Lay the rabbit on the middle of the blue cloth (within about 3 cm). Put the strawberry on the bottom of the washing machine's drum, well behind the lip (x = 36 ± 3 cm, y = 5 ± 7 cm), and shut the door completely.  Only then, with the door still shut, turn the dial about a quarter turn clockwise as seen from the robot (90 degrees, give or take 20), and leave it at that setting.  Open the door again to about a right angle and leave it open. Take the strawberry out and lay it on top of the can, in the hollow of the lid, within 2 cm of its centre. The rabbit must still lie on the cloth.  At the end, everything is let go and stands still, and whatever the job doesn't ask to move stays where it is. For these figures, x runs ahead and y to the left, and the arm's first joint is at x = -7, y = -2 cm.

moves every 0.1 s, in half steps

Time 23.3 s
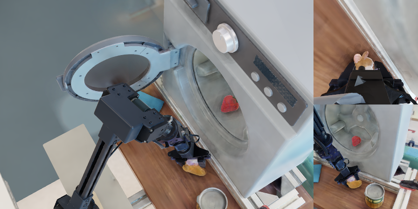C562 R517733334534594495406534509032

R500500500500500500494
R500500500500500500504
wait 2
R491480505500492500500
R485460509501484502500
R479456515501472502500
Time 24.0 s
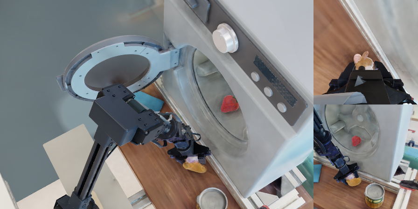C562 R517729335533594498406533502033

R479460515501464502500
R474470518501462502500
R473472526501462502500
R471478529502460503500
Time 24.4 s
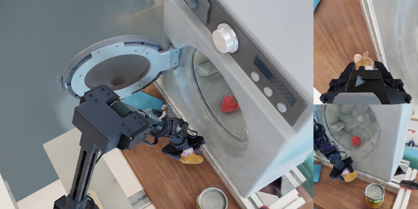C562 R513724338530595506408530477033

R470482532504460502500
R470488532501460502500
R467492534501460502500
R466494537502460503500
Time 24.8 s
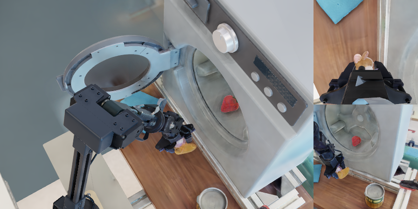C562 R508723342525596512415528455033

R467494539502460503500
R469494538502460503500
R469494538502460503500
R468494540507462507500
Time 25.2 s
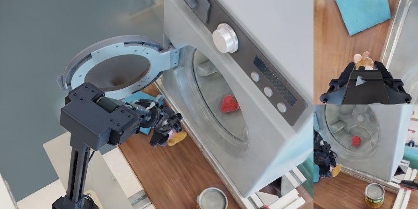C562 R502722348517597519431526433033

R465496543511464510500
R463498539510466513500
R463498539509464515500
R464502541510464517500
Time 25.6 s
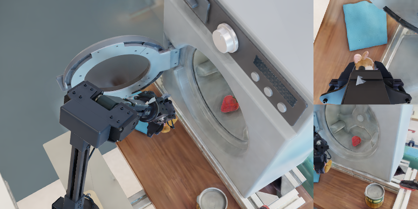C562 R496721357502595532450528418033

R464502541510464517500
R463506539511464514500
R463510539511464514500
R469518533509466515500
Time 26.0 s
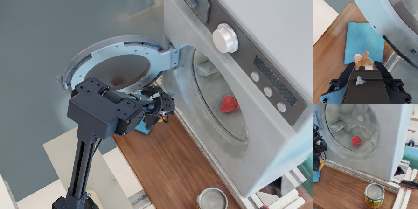C562 R491722364487592537466531411033

R473522526509468515500
R482516513504480510500
R487514510501490506500
R487516510502492503500
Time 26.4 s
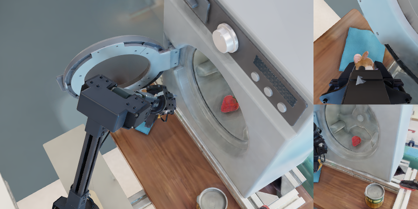C562 R488726368476589538477533408033

R486518508500494504500
R485516507
R486512508
R486512508
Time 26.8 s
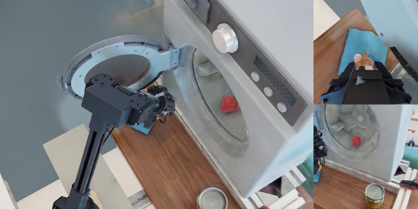C562 R487729368474589538478532408033

R489512509
R489512509
R490506506
R491502505
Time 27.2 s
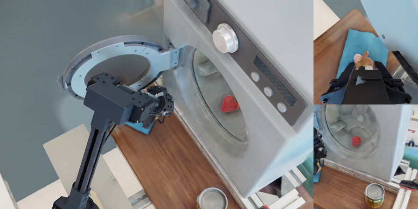C562 R486730369473589538478532408033

R493500504
R493500504
R495500503
R492500502
R495500503
hold
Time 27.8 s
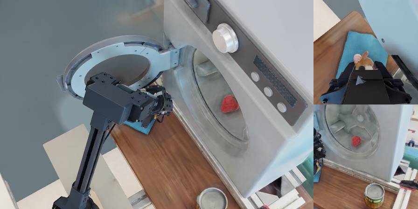C562 R485730370472588537478532408033

hold
hold
hold
R501500502502500499516
R500502500500500500516
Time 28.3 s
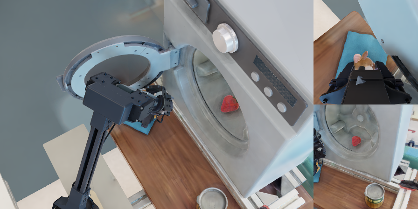C562 R485730370472588538479533408042

R500500500500500500511
hold
hold
hold
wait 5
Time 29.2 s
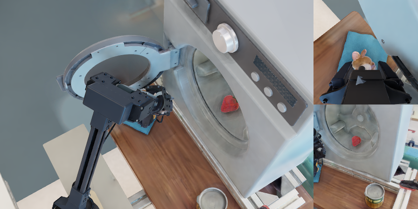C562 R485730370472588538479533408048

hold
R505468481
R510438463
R508404453501502497500
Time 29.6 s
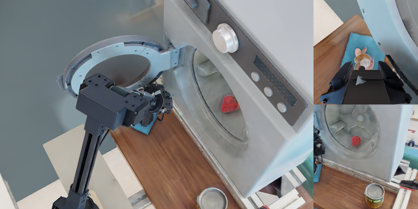C562 R485723367473589538480533408048

R506390445502506496500
R488386453505512492494
R470386462504516488494
R456386466503514486488
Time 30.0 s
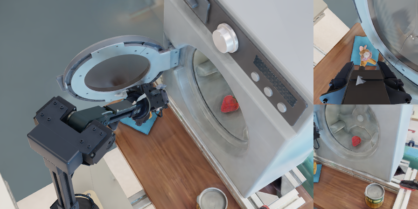C562 R483702358483590541471535411041

R448386469503512486488
R447388467505512485488
R447388467505510485488
R446388477505510485488
